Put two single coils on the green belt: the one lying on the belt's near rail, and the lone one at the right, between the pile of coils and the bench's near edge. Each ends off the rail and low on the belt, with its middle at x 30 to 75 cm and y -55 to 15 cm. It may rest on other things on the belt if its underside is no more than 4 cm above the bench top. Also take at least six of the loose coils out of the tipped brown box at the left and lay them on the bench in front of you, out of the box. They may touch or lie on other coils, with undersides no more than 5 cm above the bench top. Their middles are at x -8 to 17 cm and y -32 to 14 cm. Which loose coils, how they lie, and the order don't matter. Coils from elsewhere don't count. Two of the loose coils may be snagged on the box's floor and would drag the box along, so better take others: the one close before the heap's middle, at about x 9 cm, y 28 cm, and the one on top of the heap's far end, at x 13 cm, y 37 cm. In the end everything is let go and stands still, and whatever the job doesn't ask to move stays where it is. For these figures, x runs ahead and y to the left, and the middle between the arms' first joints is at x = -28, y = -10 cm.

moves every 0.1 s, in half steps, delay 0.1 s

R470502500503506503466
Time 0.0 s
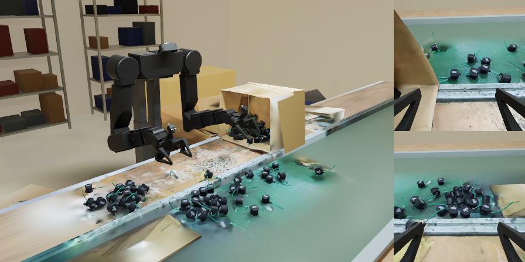C520 R487643559564534431426502432099e399656638 L570645635563536431425503433099e500655729

R439504502509510505466
R422502503509512505480
R416502500507512507500
R416500500507512507500
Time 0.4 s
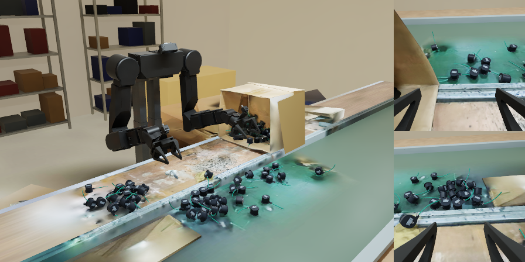C520 R477644559559540430423504437063e395655641 L570645635563536431425503433099e500655729

R419496500507512507500
R418498501507512507500
R418496499505512507500
R419500500506512508500
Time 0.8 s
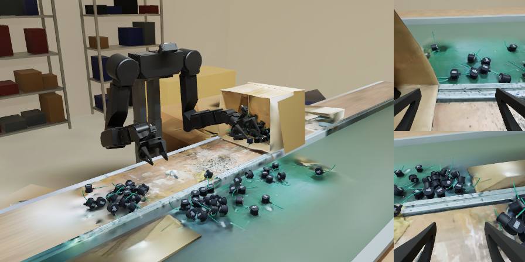C520 R462645559551547428417504444064e387653644 L570645635563536431425503433099e500655729

R421500501509512508500
R421498501507512507500
R421496501505512507500
R419500503509512508500
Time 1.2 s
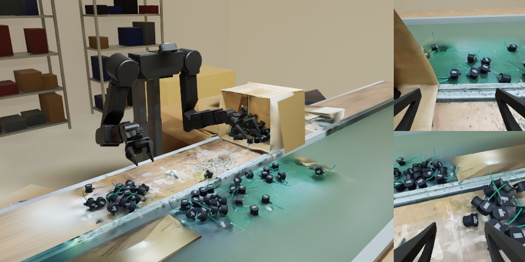C520 R448647558542554427412504452064e380651648 L570645635563536431425503433099e500655729

R419500503509512508500
R422498500506510508500
R422504503506510508500
R419506500508512510500
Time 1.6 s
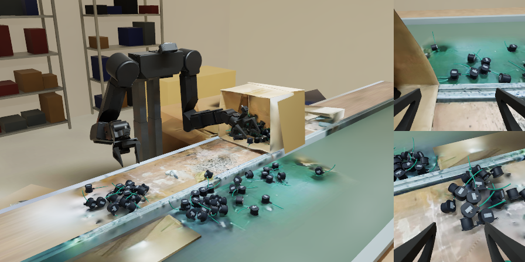C520 R433648558534561428409503459064e372647651 L570645635563536431425503433099e500655729

R431506502509512508500
R432508501506510505500
R428514502507508504500
R415522502509510508500
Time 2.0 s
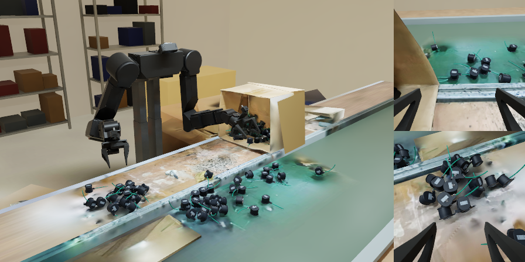C520 R420650559527566430406502467064e366644654 L570645635563536431425503433099e500655729

R445516499505506507500
R449522500504506504500
R439528502507506504500
R425536503510508507500
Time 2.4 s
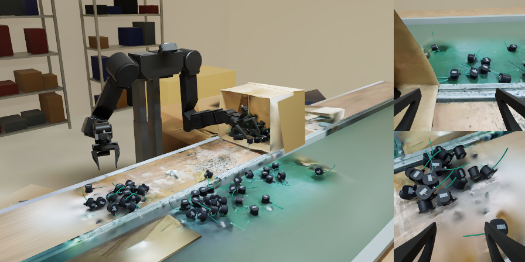C520 R409653559522568430404502471064e361640657 L570645635563536431425503433099e500655729

R446524500506506505500
R457518499504506504500
R462516501506504503500
R460518502506504503500
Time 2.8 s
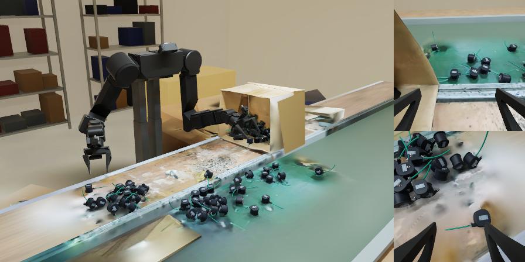C520 R400658559518571432403501475064e358637660 L570645635563536431425503433099e500655729

R465514500504504504500
R472514501
R476510500
R475510501503502503500
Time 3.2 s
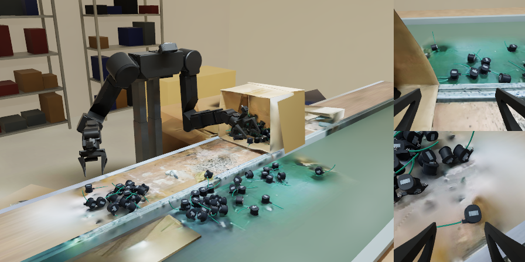C520 R395661558516573433403501477064e356636662 L570645635563536431425503433099e500655729

R477508501
R477508501504502501500
R477508501
R483504501
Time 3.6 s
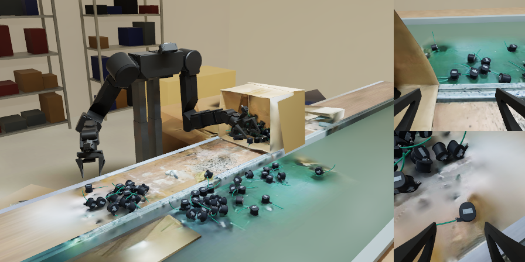C520 R393662558516573434402501479064e355635662 L570645635563536431425503433099e500655729

R489504503
R492500503
R492500503
R492500500
R493500502
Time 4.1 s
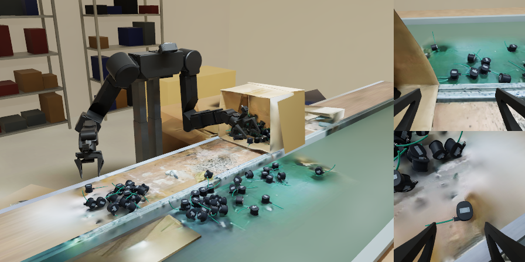C520 R392662558515574434402501479064e355634662 L570645635563536431425503433099e500655729

R494500500
R496502502
hold
hold
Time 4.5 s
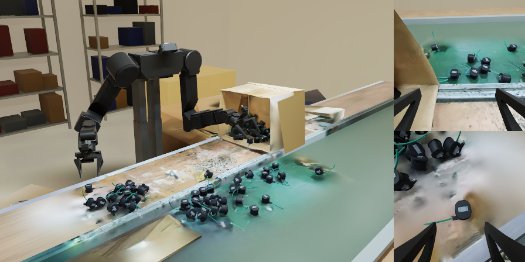C520 R391662559515574435402501479064e354634662 L570645635563536431425503433099e500655729

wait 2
R502514486
R503526476
R504530471
R514516478
R513510479
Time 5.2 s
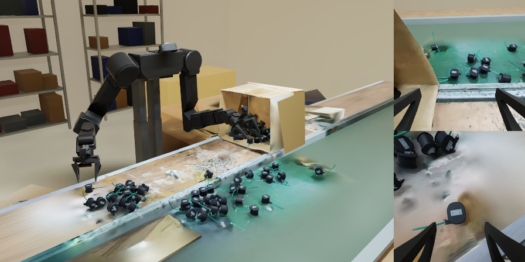C520 R389667556514575435402500480064e354634660 L570645635563536431425503433099e500655729

R513510479
R512512478
R515510481
R515508481
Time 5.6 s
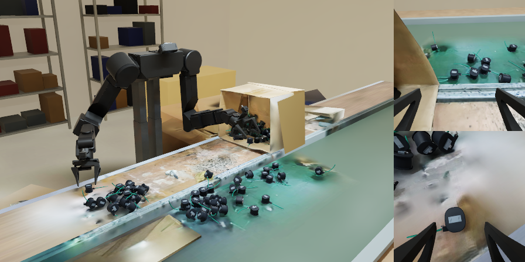C520 R389670553514575435402500480064e355635658 L570645635563536431425503433099e500655729

R515508481
R515508481
R513504485
R514500488
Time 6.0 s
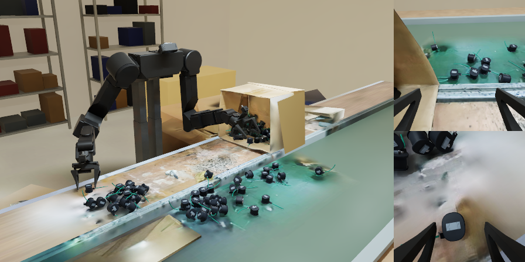C520 R389672552514575435402500480064e355636656 L570645635563536431425503433099e500655729

R514496491
R515496489
R515496489
R514496491
R510496495
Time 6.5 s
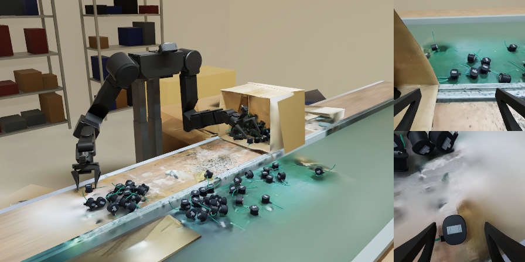C520 R390672551514575435402500479064e355636655 L570645635563536431425503433099e500655729

R504498498
R504498498
R504498498
hold
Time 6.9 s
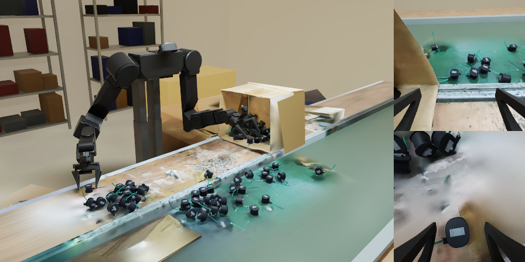C520 R391672551514574435402500479064e356637655 L570645635563536431425503433099e500655729

hold
hold
hold
R500500500500500500460
R500500500501500501460
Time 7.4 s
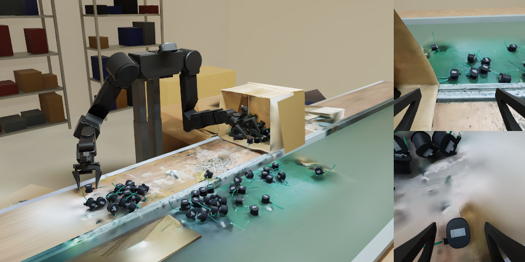C520 R391672550514574435402501479050e356637655 L570645635563536431425503433099e500655729

R500500500501500501460
R501498499500500500471
R499500499500500500472
R500500500500500500472
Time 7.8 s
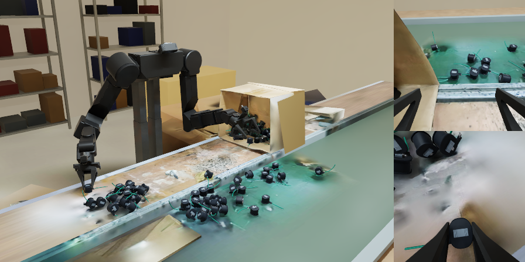C520 R391672550514574435402500479029e356637655 L570645635563536431425503433099e500655729

R500500500500500500472
R499472501
R497446506
R539424505496492499490
R574416505494484500490
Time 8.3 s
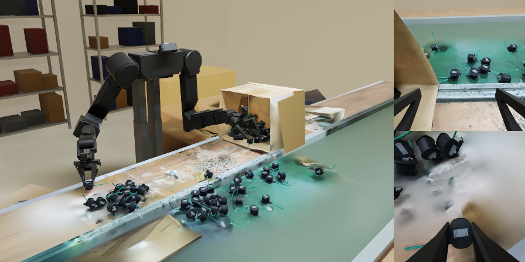C520 R392667551515576437402501478029e356637653 L570645635563536431425503433099e500655729

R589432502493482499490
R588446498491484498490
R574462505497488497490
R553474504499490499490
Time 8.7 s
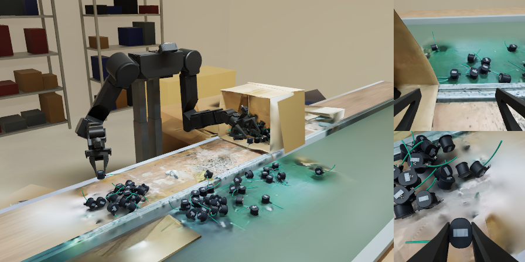C520 R407656552520575437405500469018e358639648 L570645635563536431425503433099e500655729

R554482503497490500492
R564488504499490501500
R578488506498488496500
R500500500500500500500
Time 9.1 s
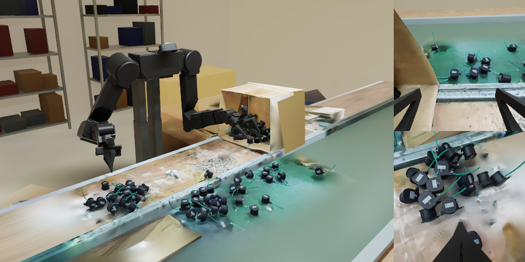C520 R421652552525574438408499462000e362641642 L570645635563536431425503433099e500655729

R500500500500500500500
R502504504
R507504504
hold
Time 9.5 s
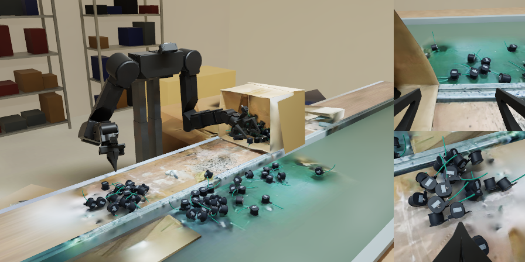C520 R421652552525574438408499462000e363642641 L570645635563536431425503433099e500655729

hold
R475500518501494499540
R451502534501488499540
R438506530500494506540
R445516528502496504535
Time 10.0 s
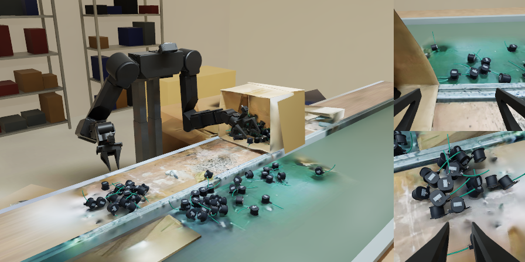C520 R417652555530574440410501456036e358639644 L570645635563536431425503433099e500655729

R462516525500492500522
R450526528504496504510
R460530521
R468530512503500503500
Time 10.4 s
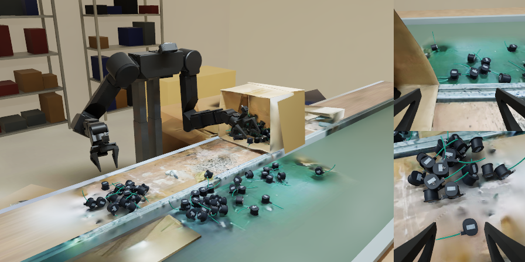C520 R411654559534573441413501451064e351633651 L570645635563536431425503433099e500655729

R475532513
R474532514
R478528512
R477528514504502501500
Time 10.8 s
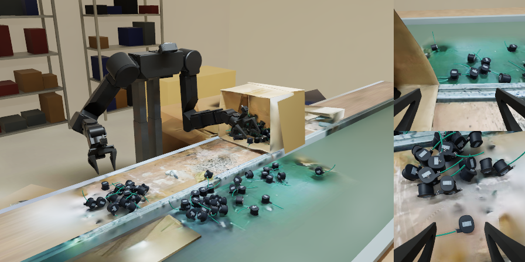C520 R409657559534573441413500450064e350631653 L570645635563536431425503433099e500655729

R478528515
R477530517506502503500
R481526515
R482520514504502501500
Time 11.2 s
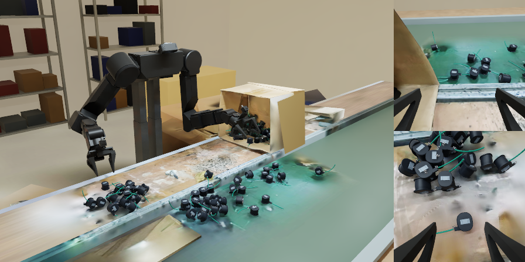C520 R408660560535573441414499449064e349630654 L570645635563536431425503433099e500655729

R485516514
R484516512504504501500
R485514511504504501500
R486514512506504500500
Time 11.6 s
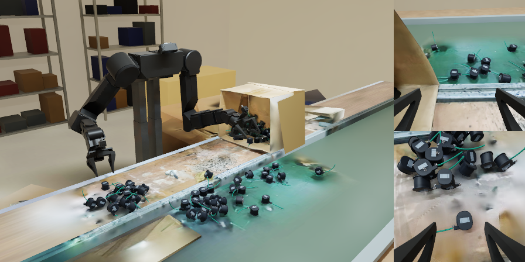C520 R407660560535573441414499448064e348630655 L570645635563536431425503433099e500655729

R491512510
R495508506
R497502503
hold
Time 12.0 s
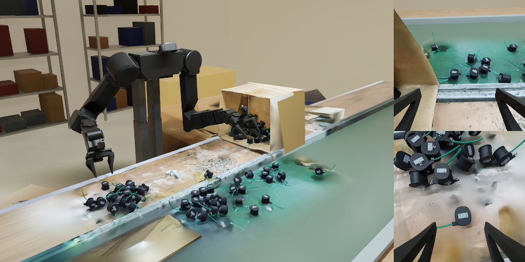C520 R406662561534574442414500449064e348630656 L570645635563536431425503433099e500655729

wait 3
R505516491
R506528484
R507534480
R513526479
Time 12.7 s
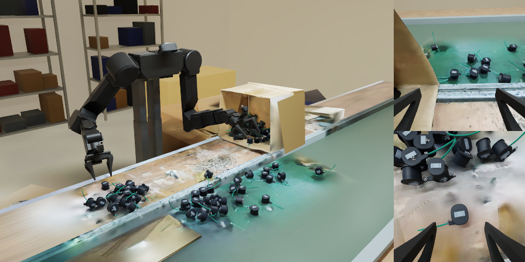C520 R405666561533575443413500451064e349630656 L570645635563536431425503433099e500655729

R516516479
R513514482
R515510484
R515508484
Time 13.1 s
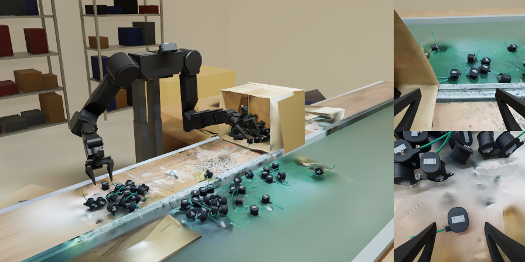C520 R405670559533575443413501451064e350632654 L570645635563536431425503433099e500655729

R513508482
R513510482
R513504485
R512498487
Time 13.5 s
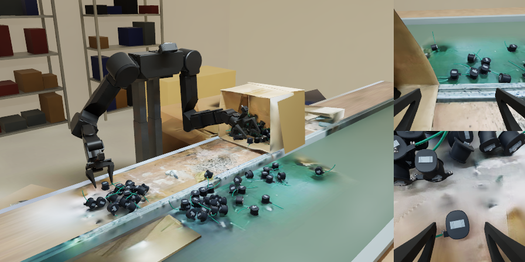C520 R406672558533575443413501451064e351632653 L570645635563536431425503433099e500655729

R511494488
R511494488
R512494489
R511494488
R508494491
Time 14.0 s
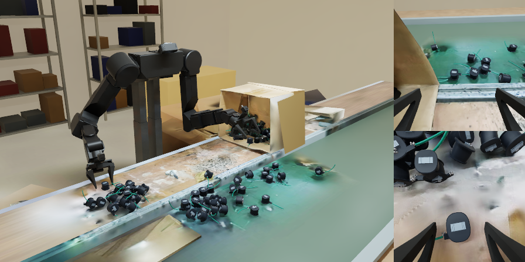C520 R407672557533575443413501451064e351633652 L570645635563536431425503433099e500655729

R504498496
hold
hold
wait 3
R499498499499500501460
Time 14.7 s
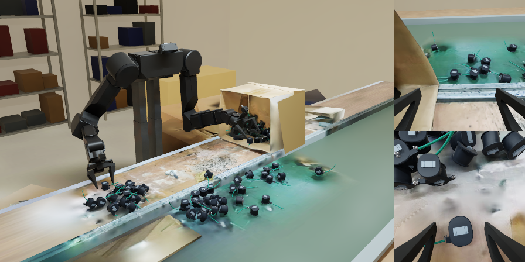C520 R408672557534575442413501450064e352633652 L570645635563536431425503433099e500655729

R499498499499500501460
R501498499500500500460
R501498501500500500471
R503498500500500500472
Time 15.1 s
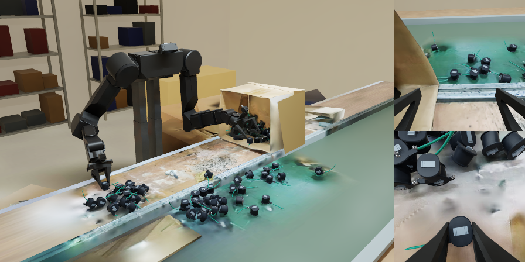C520 R407672556533575442413500450029e352633652 L570645635563536431425503433099e500655729

R501498501500500500472
R500498500
R499474504
R498446509501500499490
R539424505499494499490
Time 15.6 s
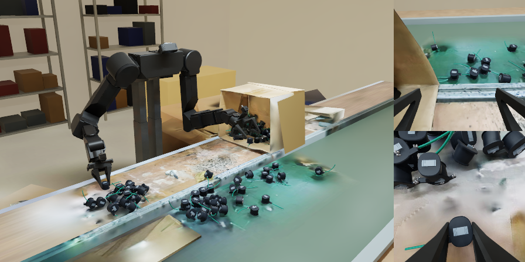C520 R408671557534576444413502450029e352634651 L570645635563536431425503433099e500655729

R571416499493490502490
R591428498491486498490
R589442500493486496490
R571458502496490499490
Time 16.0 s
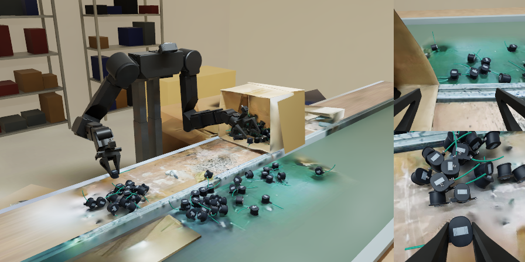C520 R420658558536576445416501446029e355636645 L570645635563536431425503433099e500655729

R551470500496492499490
R554476500496494499490
R562486502499494501490
R575482503498490496490
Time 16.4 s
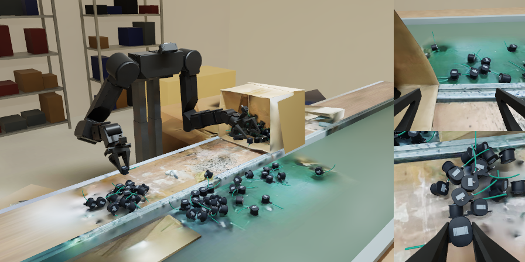C520 R430654557537576446418499443029e360640639 L570645635563536431425503433099e500655729

R575488506498492496490
R574498507500494497490
R586502512503492494490
R553504507e532512480
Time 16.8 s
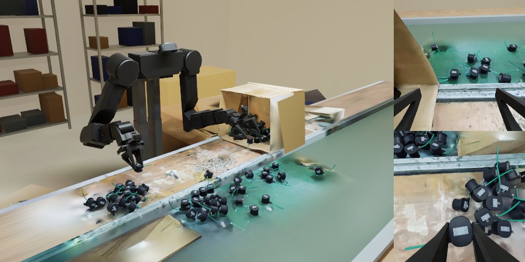C520 R445652557541574447422498438029e369644631 L570645635563536431425503433099e500655729

R553510507503496497490e530510479
R561514507503494500490
R579506501501494499490
R555506504
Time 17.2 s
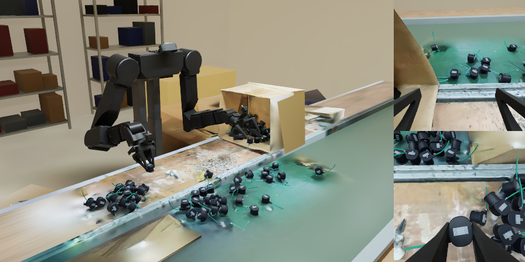C520 R456652557543574448424497435029e376647626 L570645635563536431425503433099e500655729

R557510511506494497490
R561512507504494498490e544510478
R581508506503494497490e561512471
R556508507
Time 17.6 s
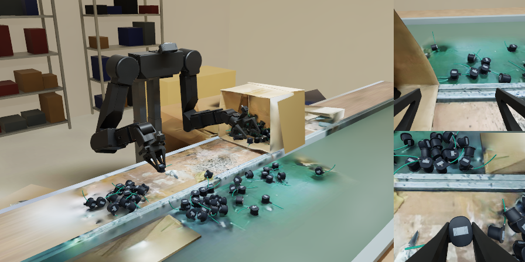C520 R468652558545574450427498432029e385649621 L570645635563536431425503433099e500655729

R557510508504496498490
R566510508504496498490
R585508510506492497490
R557506508504496498490
